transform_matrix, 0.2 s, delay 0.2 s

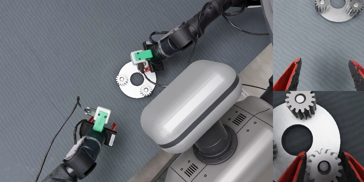R 349 -96 34, 26 50 -83, 89 -47 0, 42. L 282 142 123, 25 -50 -83, -89 -45 0, 62. Camera 151 125 1207, 12 -12 -99, -69 -72 0
right matrix: 0.383 0.885 0.264 0.349 0.733 -0.465 0.495 -0.096 0.562 0.004 -0.827 0.034; gripper: 0.042
left matrix: 0.373 -0.893 0.251 0.282 -0.739 -0.450 -0.502 0.142 0.561 0.002 -0.828 0.123; gripper: 0.062

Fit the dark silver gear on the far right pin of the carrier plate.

right matrix: 0.383 0.884 0.267 0.349 0.733 -0.467 0.494 -0.096 0.562 0.006 -0.827 0.030; gripper: 0.000
left matrix: 0.374 -0.893 0.252 0.283 -0.738 -0.451 -0.501 0.144 0.561 0.001 -0.828 0.122; gripper: 0.063
